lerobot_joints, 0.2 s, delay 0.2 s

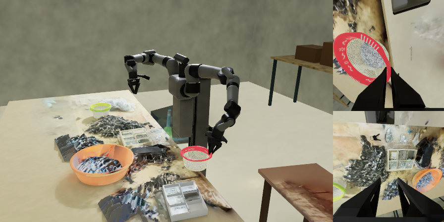R joints -74 74 -48 -129 11 -44 -85, 340 -86 277, -2 22 -98, 1 98 21, 40. L joints -94 112 -107 -67 -27 -60 -24, 116 592 127, 28 -5 -96, -95 16 -28, 9. Torso joints 600. Base. Camera 763 1767 834, -31 -89 -34, -94 33 0
{"right_j1.pos": -73.7, "right_j2.pos": 74.0, "right_j3.pos": -48.2, "right_j4.pos": -129.4, "right_j5.pos": 11.0, "right_j6.pos": -43.6, "right_j7.pos": -85.1, "right_grip.pos": 44, "left_j1.pos": -93.7, "left_j2.pos": 112.1, "left_j3.pos": -106.8, "left_j4.pos": -66.7, "left_j5.pos": -27.2, "left_j6.pos": -59.9, "left_j7.pos": -23.7, "left_grip.pos": 10, "t1.pos": 600.0, "forward.pos": 0.0, "left.pos": 0.0, "turn_left.pos": 0.0}

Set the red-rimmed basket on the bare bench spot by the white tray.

{"right_j1.pos": -73.7, "right_j2.pos": 74.0, "right_j3.pos": -48.2, "right_j4.pos": -129.4, "right_j5.pos": 11.0, "right_j6.pos": -43.6, "right_j7.pos": -85.1, "right_grip.pos": 45, "left_j1.pos": -93.5, "left_j2.pos": 111.7, "left_j3.pos": -107.9, "left_j4.pos": -67.1, "left_j5.pos": -27.5, "left_j6.pos": -58.8, "left_j7.pos": -22.3, "left_grip.pos": 0, "t1.pos": 600.0, "forward.pos": 0.0, "left.pos": 0.0, "turn_left.pos": 0.0}
